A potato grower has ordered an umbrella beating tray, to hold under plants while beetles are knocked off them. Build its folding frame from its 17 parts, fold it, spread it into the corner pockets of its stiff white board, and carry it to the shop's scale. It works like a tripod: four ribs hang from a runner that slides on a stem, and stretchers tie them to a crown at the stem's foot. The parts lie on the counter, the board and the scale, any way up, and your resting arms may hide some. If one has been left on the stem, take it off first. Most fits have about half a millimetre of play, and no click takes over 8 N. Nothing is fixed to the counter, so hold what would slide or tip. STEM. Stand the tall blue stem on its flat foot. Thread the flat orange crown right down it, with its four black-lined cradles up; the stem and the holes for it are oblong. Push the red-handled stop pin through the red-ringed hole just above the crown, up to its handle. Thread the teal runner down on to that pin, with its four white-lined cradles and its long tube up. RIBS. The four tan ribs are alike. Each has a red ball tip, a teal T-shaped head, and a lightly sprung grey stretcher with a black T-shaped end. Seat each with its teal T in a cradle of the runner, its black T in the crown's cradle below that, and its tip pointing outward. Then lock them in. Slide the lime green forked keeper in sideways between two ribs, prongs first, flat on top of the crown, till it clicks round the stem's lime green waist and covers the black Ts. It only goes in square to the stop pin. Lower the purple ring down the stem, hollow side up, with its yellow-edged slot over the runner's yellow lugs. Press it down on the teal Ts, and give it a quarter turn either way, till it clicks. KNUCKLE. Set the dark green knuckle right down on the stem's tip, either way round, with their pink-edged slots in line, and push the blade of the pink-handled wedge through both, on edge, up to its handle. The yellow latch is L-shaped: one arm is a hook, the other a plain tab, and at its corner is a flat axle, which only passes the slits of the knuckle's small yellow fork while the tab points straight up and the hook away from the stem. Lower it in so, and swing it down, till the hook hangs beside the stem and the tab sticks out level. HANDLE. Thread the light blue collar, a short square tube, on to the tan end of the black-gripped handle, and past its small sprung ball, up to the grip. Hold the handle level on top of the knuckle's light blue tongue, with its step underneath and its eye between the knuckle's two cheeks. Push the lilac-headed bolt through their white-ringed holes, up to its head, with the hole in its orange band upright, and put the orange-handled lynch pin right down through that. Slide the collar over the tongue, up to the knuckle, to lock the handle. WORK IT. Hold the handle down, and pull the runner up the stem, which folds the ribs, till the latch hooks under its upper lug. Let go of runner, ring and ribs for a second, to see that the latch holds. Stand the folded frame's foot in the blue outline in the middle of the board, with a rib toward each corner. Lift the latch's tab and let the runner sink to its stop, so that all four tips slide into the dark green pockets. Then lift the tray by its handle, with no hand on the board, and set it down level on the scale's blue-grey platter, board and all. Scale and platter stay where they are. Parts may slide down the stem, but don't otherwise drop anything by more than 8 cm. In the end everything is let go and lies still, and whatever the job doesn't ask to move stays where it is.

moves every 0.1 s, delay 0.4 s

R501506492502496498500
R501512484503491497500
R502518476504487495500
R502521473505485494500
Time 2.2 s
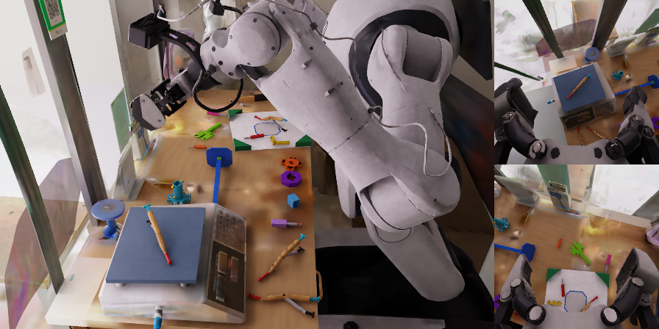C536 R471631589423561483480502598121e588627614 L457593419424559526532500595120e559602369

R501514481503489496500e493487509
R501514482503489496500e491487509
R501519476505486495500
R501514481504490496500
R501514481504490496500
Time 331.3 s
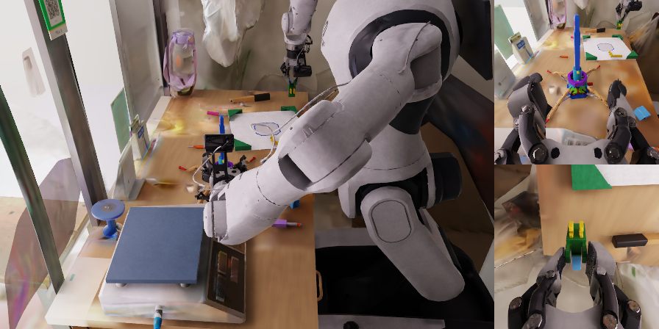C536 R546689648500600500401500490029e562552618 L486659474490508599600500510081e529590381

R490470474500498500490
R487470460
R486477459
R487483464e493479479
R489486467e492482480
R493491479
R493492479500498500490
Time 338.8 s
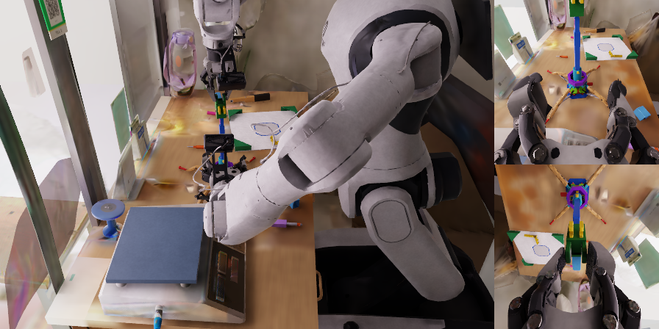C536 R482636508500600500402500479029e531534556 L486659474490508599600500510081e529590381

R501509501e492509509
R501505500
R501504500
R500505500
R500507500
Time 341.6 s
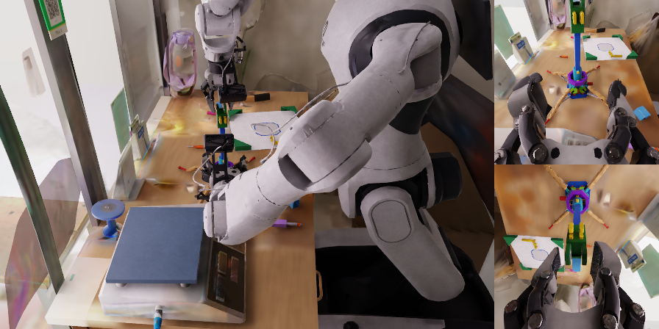C536 R483644507500600500402500479043e527540559 L486659474490508599600500510081e529590381

R499472500
R499464500
R497475499e504497510
R497491499e498503509
hold
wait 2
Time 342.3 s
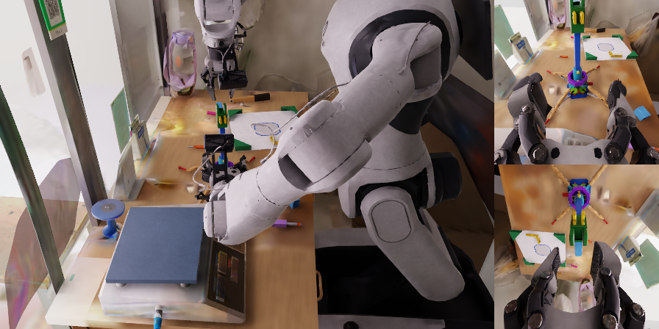C536 R483634508500600501402500479043e530536560 L486659474490508599600500510081e529590381

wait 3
R499504508498504498500 L500494510501499500500
R498509515495508496500 L499488519501498500500
R498514523494512495500 L499482527502497501489
R498516527494514495500 L499479530503496501489
R498513522495511496500e496515529 L501482525503498500492
R498514522496511496500e496517530 L501482525503498501482
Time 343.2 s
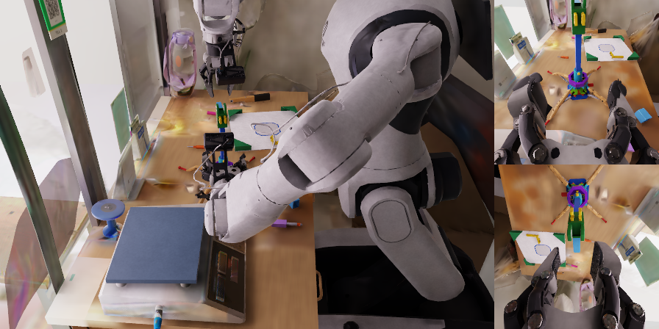C536 R482633509501600498402501482043e529538564 L486658476489508599599500511081e529590381

R499516524495513496500 L498481529503497501484
R499514522496511497500 L501483526503498500490
R498514523497512497500 L500483525502498501489
R497516526496514497500 L499481528502497501490
R498515524497512497500e503514523 L501482526503498500494
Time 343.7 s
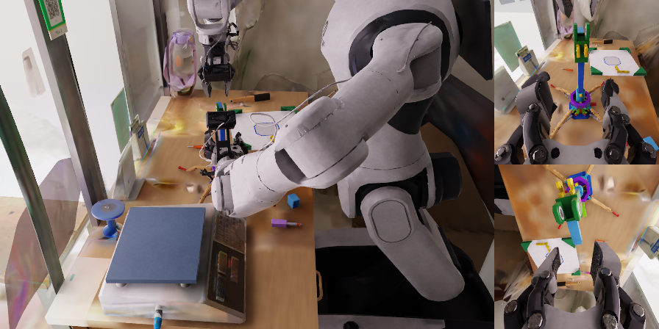C536 R480640521506599488400507504043e528543578 L484649489482504598598501518061e528589382

R498515524498512497500e503515523 L502491513
R497516527497514498500 L501498503
R497514525498512498500
R498515525499512498496
R496517527498514498500
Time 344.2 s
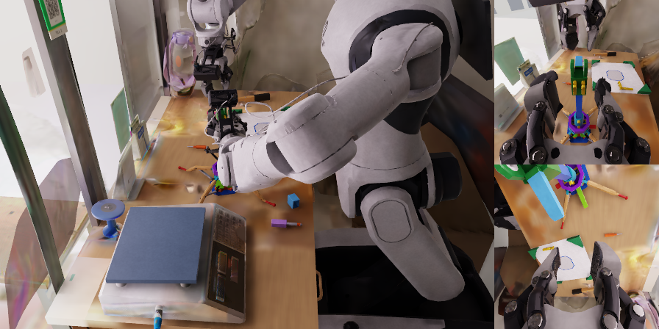C536 R478647534507598481404512525043e529549589 L484641502477500597597500523047e525589385

R497515526499513498500
R497515526499513499500
R496516528499514499500e507515518
R497516528500513499500e506516517
R497516526500512499494
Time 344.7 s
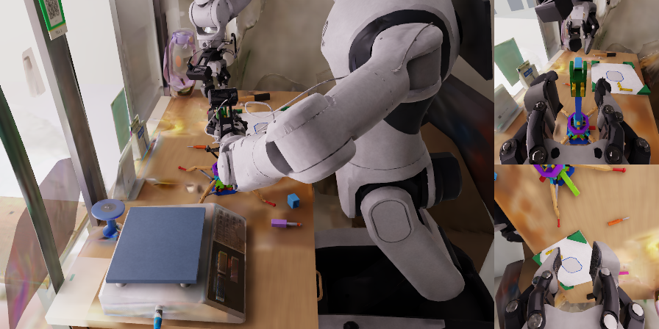C536 R476655547505597477413516546040e532554597 L484641502477500597597500523047e525589385

R496516528500513499494
R496517528501513499500
R496517528501513499500
R496517529501513499500
R496517529501513500500e506515511
